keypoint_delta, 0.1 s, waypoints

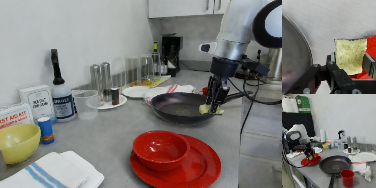R 225 238 565, -18 98 3, -11 1 -99, 45. Camera 367, -1 31 95, 100 2 0

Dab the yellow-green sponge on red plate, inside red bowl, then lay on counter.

R551500513492501458501499536
